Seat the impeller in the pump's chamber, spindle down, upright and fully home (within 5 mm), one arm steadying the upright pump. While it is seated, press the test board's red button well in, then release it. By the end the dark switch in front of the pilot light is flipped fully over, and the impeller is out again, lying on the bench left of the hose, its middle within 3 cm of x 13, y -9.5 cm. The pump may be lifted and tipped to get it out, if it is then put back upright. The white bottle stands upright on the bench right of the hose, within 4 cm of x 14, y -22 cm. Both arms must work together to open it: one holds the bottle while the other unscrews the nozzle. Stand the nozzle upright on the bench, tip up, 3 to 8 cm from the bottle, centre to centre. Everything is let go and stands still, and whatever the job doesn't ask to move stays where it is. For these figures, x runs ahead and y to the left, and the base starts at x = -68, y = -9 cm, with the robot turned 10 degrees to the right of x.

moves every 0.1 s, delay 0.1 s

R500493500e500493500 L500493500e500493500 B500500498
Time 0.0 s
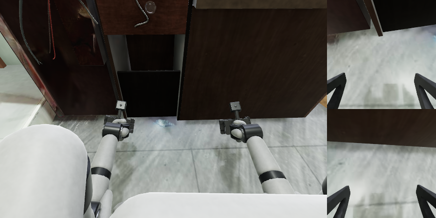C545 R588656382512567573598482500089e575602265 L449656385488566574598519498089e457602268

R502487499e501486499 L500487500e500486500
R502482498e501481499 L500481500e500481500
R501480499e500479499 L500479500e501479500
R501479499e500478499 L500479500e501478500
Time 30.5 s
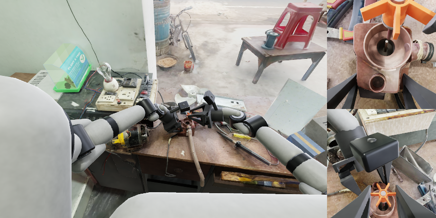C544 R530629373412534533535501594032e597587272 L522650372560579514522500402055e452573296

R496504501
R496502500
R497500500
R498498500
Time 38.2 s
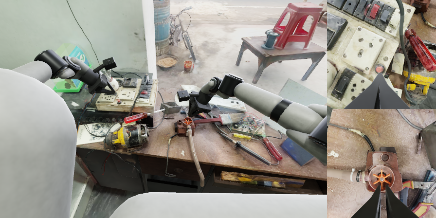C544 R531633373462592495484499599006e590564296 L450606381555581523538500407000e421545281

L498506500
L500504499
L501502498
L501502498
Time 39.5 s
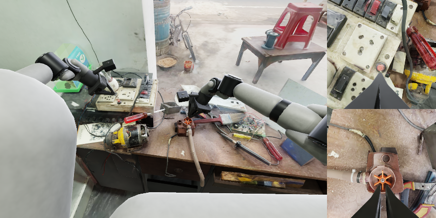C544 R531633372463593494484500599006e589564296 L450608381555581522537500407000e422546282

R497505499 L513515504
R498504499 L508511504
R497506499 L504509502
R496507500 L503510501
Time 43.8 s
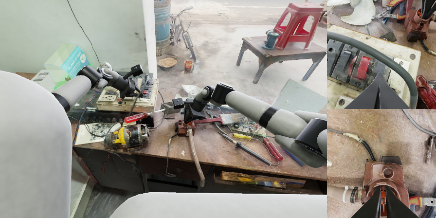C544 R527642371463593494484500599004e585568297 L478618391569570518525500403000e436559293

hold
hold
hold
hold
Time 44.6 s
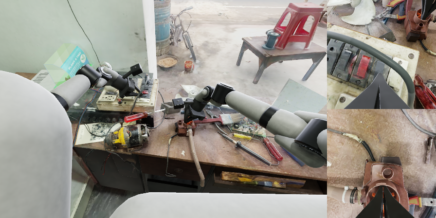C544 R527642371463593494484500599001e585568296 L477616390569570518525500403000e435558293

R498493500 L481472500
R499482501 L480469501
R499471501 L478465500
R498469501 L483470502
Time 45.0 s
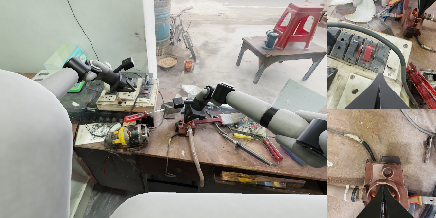C544 R527640371462592494485500599001e586568296 L469609388569571517525499403000e431554291

R498474502 L491479504
R498481500 L501490501
R499485499 L503492500
R498485500 L503492500
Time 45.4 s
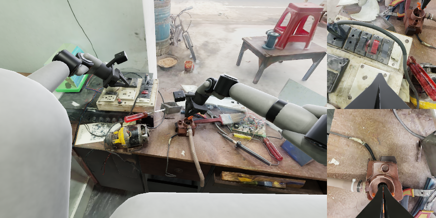C544 R527632372462592495485500599001e588564296 L464604389568571518526500403000e429551290

R497485500 L503492500
R497486500 L502494500
R498486499 L501496500
R498487499 L500497500
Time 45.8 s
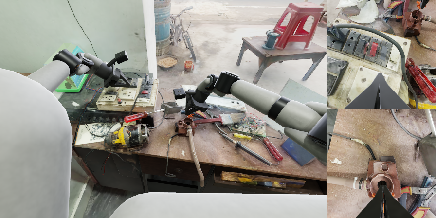C544 R527629372462592495485500599001e589563297 L465603389569570518525500403000e429551290

R498490500 L500497501
R497493499 L500498501
R497494499 L499498501
R497494499
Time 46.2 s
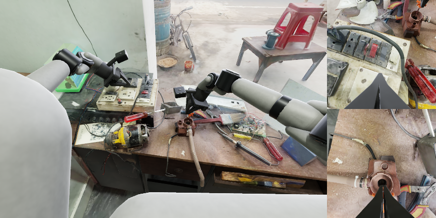C544 R527628372462592495485499599001e590562297 L466602389569570518525500403000e429551290

R497494499
R497494499
R498495500
R499497500
hold
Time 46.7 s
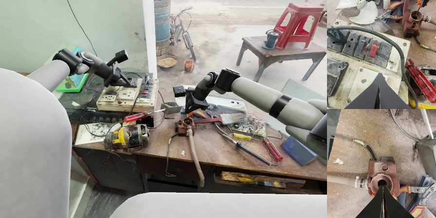C544 R527627372462592494484499599001e590562296 L466602389569570518525500403000e429551290

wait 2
R494500493506504499500
R489501487512508497500
R485503484515509497500
R489507483515510497500
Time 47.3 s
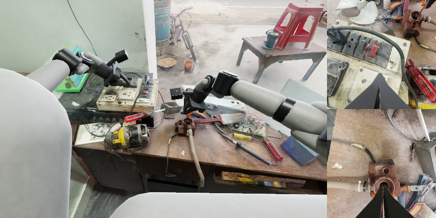C544 R522626367465593509492487599001e593563293 L466602389569570518525500403000e429551290

R490505485516510497500
R490505485515510496500
R488504485515509497500
R486503485516509497500
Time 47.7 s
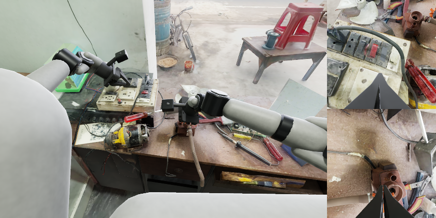C544 R519628361474591533505467594001e594569289 L466602389569570518525500403000e429551290

R486504485516510497500
R483504484515509498500
R484506486515509498500
R486510487515509498500
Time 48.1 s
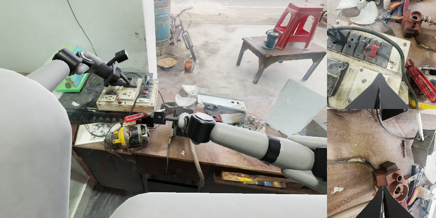C544 R515630355483583553513449585001e589577285 L466602389569570518525500403000e429551290

R488515489515509498500
R492520491515510497500
R495522494515510497500
R495522495515509497500
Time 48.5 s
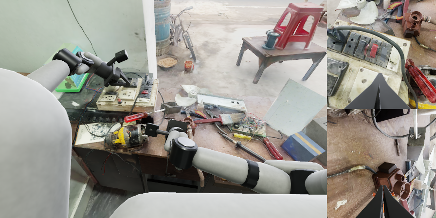C544 R511635352495570572521431569001e580589278 L466602389569570518525500403000e429551290

R497523497514509497500
R499522499515510498500
R498522499515510498500
R497523496514510497500
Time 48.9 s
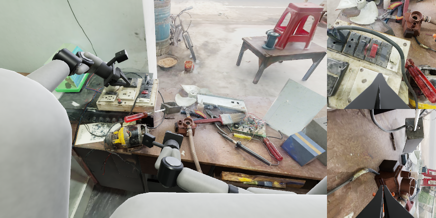C544 R511644352508553585525417549001e569600267 L466602389569570518525500403000e429551290

R497519496508505499500e469515470
R496514497503502501500e480510476
R498510498
R497505500
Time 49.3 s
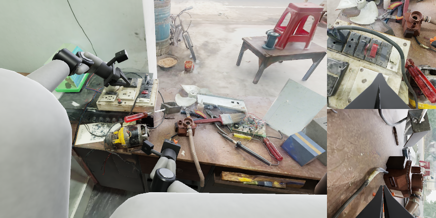C544 R511651351515544589527412539001e559606258 L466602389569570518525500403000e429551290

R500501501500500500509
R501501500501500499509e495502491
R501500499501500499507e495502491
R500503497
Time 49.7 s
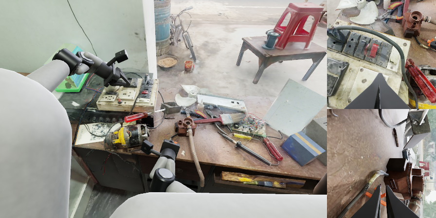C544 R511651352515543589526411538007e558607257 L466602389569570518525500403000e429551290

R499501499
R499502498
R498496490
R498496490e503500494 Le500499500
R496493485
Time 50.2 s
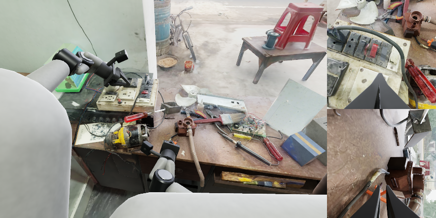C544 R510651350515543589527412538008e557607255 L466602389569570518525500403000e429551290

R501496491e506499498 Le500499500
R499479489500502506500
R501479494501503506500e507499497 Le500499500
R501486499502501503500e505498502 Le500499500
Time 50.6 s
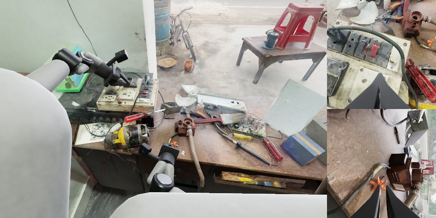C544 R509647346514545588532414539008e559607253 L466602389569570518525500403000e429551290

R500482493500503506500
R502480494501503505500e504499496 Le500499500
R500486499502501503500e503499501 Le500499500
R501480495501503506500
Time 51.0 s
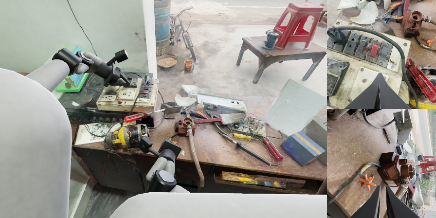C544 R509640344513546588540417538008e561607252 L465602389569570518525500403000e429551290

R502479495501503506500e505499499 Le500500500
R501466494502504510500
R513467500501506513500
R525461511502508516500
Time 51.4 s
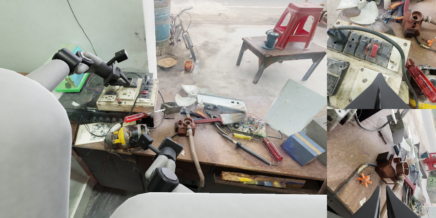C544 R509631341511547587551422536008e563607251 L465602389569570518525500403000e429551290

R532480519501507514508
R530495520500505512508e498504481
R524501517500504510505e492504480
R524502515499504510509
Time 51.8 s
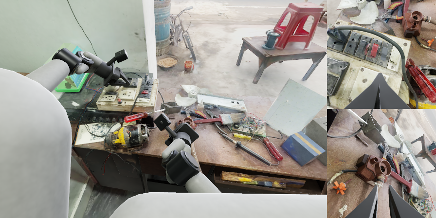C544 R521624349510548587568433529014e565608246 L465602389569570518525500403000e429551290

R525498520500504512508
R526496521501505511505
R523497520501505511509e488502496
R523499520500505512508
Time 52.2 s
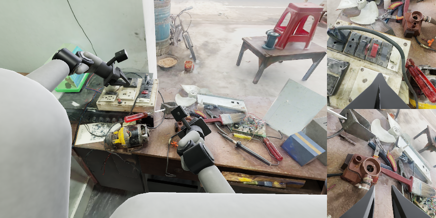C544 R531624357508550586579444525023e563609243 L465602389569570518525500403000e429551290

R525498519500505511505
R523496520501504511509
R525497522501505512508
R525497521501505511505
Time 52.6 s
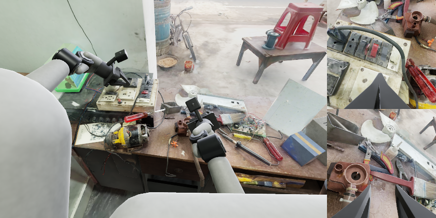C544 R541624365505551586589458520034e558610244 L465602389569570518525500403000e429551290

R520500524501504511500
R519502528501504512500
R517502527500504510500
R510503529501505510500
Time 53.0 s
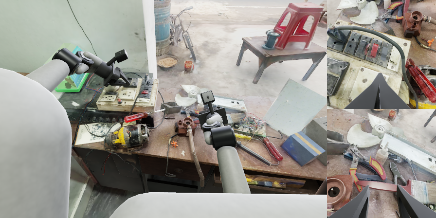C544 R550626374502551586596474513036e554610249 L465602389569570518525500403000e429551290

R503502520501503506500e494496517 Le500499500
R502505520500503507500
R504501513501502504500e501497512 Le500499500
R506503516501503504500
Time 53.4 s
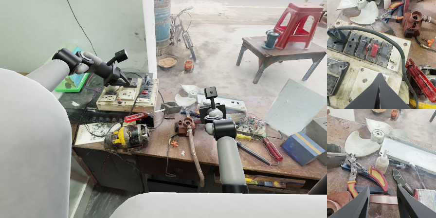C544 R551629382498551586598486510036e550609256 L465602389569570518525500403000e429551290

R504500512501502503500
R505504514500504503500
R502504515501503504500
R501504516501503504500
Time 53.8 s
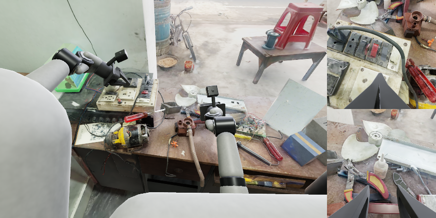C544 R551631387498551586599491508036e549608260 L465602389569570518525500403000e429551290

R503501513501503504500
R502500511500502503500
R503500509500502502500
R502500508501502502500
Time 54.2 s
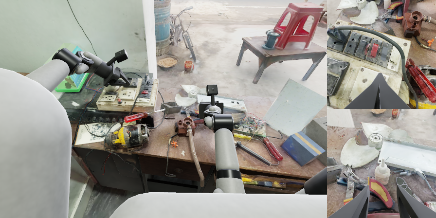C544 R551633391497551586600497505036e546606265 L465602389569570518525500403000e429551290

R502501508
R503501508500502502500
R503500507
R502497505
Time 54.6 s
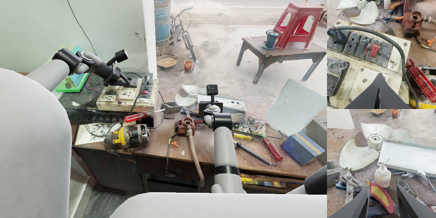C544 R551634394496550586600500504036e545605267 L465602389569570518525500403000e429551290

R502497502
R504498501
R504498501
R504498501
R503498501
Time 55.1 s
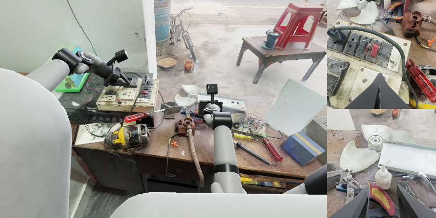C544 R551634394496550586600501504036e545605268 L465602389569570518525500403000e429551290

R501498501
hold
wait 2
R500506508
R499512516
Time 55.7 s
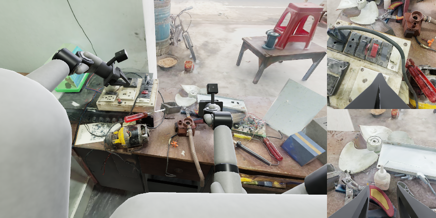C544 R552634395497550587600500503036e545604269 L465602389569570518525500403000e429551290

R498514519
R497511521
R497508518
R498507515
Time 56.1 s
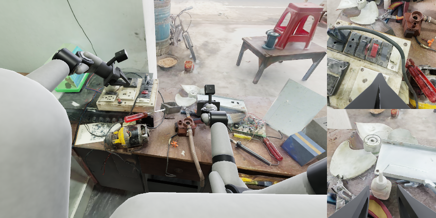C544 R552641402497550586600500503036e545601276 L465602389569570518525500403000e429551290

R498504511
R499502507
R499499504501500500495
R500499501500500500495
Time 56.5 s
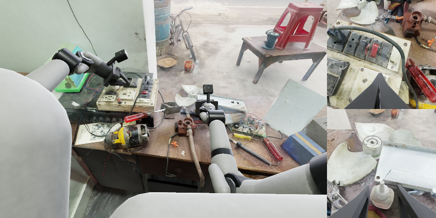C544 R551643406497550587600500503036e546598280 L465602389569570518525500403000e429551290

R500499500500500501490
R500499500500500501490
R500499500500500500490
R499500500500500500490
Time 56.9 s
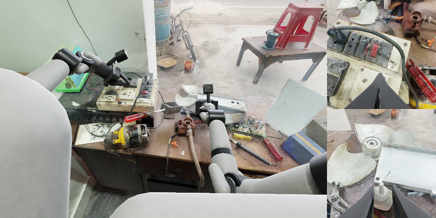C544 R552643406497550587600500503022e546598281 L465602389569570518525500403000e429551290

R499499500500500500490
R499500500500500500492
R499499500500500500495
R499500500500500500495
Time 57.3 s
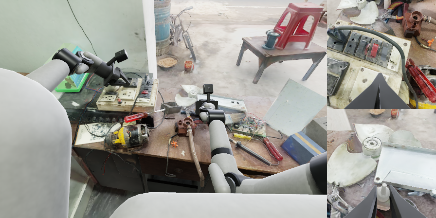C544 R551643406497550587600500503016e545598281 L465602389569570518525500403000e429551290

R500490500500500500505 L507485494500506505536
R500480500 L514472488501511510536
R500469495500497500500 L522473483502513512525
R499465490500493500500 L522484482503511511506
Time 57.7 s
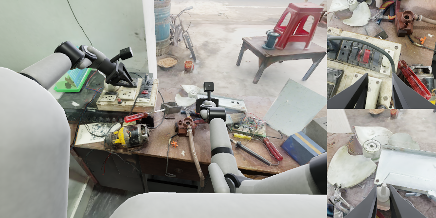C544 R551638406497550586600500503016e546598280 L471596386565575512515502401033e428547290

R500469489500492500500 L519499480501509509500
R504488476499493500500 L519504480500508509500
R502498465499493500500 L519501482501508510500
R500505459499492500500 L522496483502509509500
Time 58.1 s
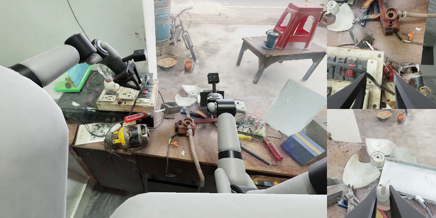C544 R552625401489549587599500512016e549602274 L480595377557582503501503400035e427543288

R501508459499492500500 L522496483502508509500
R501506460499492500500 L521499482502508509500
R499506460499492500500 L522499483502509509500
R499505460499491500500 L524500486502509509500
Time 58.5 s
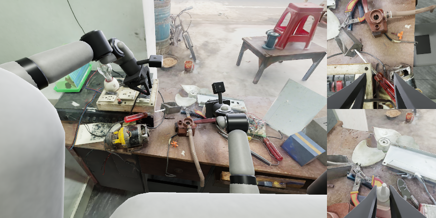C544 R553626385481549585598500521016e554608259 L489595369547588498488504401035e427539289

R499505459498491500500e521505463 L526501487502509509500
R500505459498492500500 L531502485501510508500
R500506460499492500500 L531505489501510509500
R502508461499492500500 L530507493501510509500
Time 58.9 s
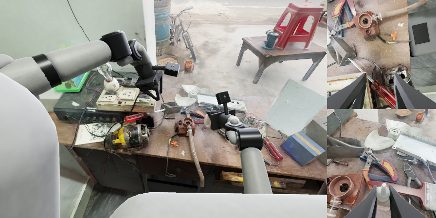C544 R553627370472549583595500532016e561610245 L499597364535594495476504403035e431538292

R501508464499493500500 L529506495501509507500
R499504475500495500500 L518504497501506505500
R498509485500495500500 L513504499501505505500
R498513490500495500500e510497490 L513505500501505505500
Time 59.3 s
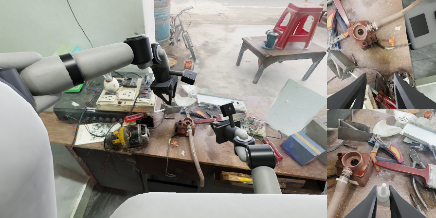C544 R553630359466550580592500539016e564610234 L509600362526596493465503407035e437538297

R499514491499496500500e510497492 L514505499501504504500
R499515491499497500500 L512504499500504504500
R501511494500497500500 L508503500500503504500
R500509495 L507502500501502503500
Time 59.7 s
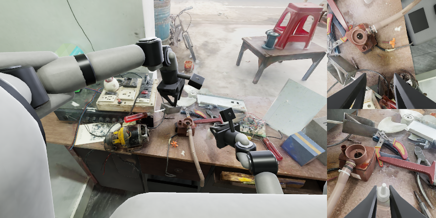C544 R553633357463549579590500543016e567610231 L514602361521597492460501409035e442539299

R499508494499497500500 L507502499501503502500
R498508494499497501500 L506502500500502503500
R499509494 L505503500500502503500e509492505
R498507495 L506501500500502502500e508491504
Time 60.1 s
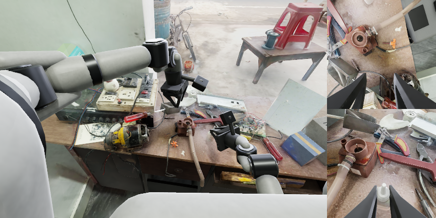C544 R553636356461549578589500545016e568609230 L516603361518598492457500410035e444539301

R498504496e506498498 L504498501
R498501498e507498499 L502497502
hold
hold
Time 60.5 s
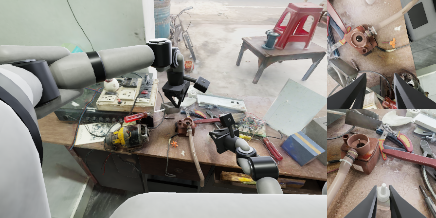C544 R553638354460549577589501546016e569609229 L517603361516598492456499410035e446537302

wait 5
R500506499
R500513500
R501513499
R501508500
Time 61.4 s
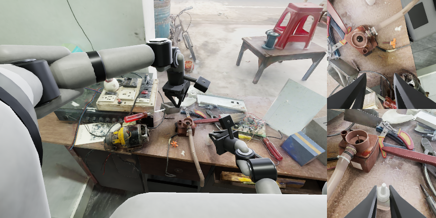C544 R553641354460550577589501546016e569609229 L517603361516598492456500410035e446537302

R500502500500499500531
R500500500500499500531
R499500500500500500521
hold
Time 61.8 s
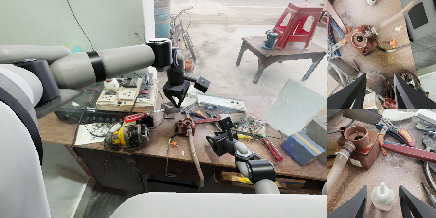C544 R553643354459549577589500547044e569609229 L517603361516598492456500410035e446537302

hold
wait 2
R500503500505505502500 L513506496502504502500
R501506501510510503500 L526513491503508503500
R500509497506508503500 L523510492502507502500
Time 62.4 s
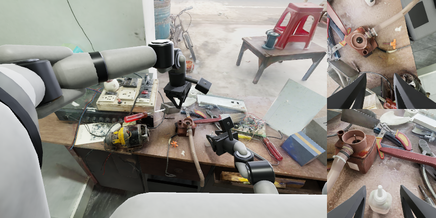C544 R554642356462544581590498543045e567609228 L520605360515599492454500411035e448538303

R498509496506508503500 L523508494502507502500
R500505501510511503500 L523512495503508504500e520501507
R498504501507508503500e491499497 L519510494502506503500e516499506
R499510497506509503500e493499497 L524507493503507502500
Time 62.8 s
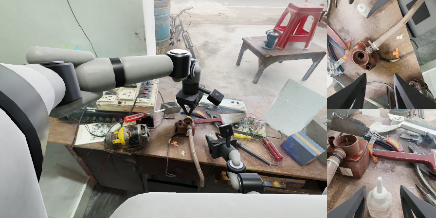C544 R554645355472533590595498530045e560610226 L529611356510599493444499417035e455539305

R501505500510511503500 L527508496504508502500
R498507498506508503500 L519509496502506502500
R498507498507508504500 L524511494502507502500
R500504501511511504500 L526515496503508504500
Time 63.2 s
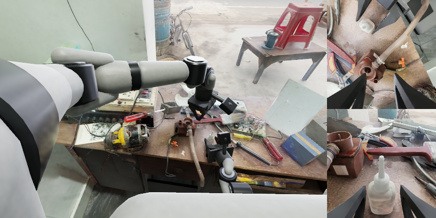C544 R554648355482522596598498518045e556610226 L538613355507600496437501423035e462541307

R499505500507508503500 L519514495502506503500
R498501501502503501500 L523514493501507502500
R501495502e507500501 L525518498503508503500
R501495502e509500501 L518516497501506502500
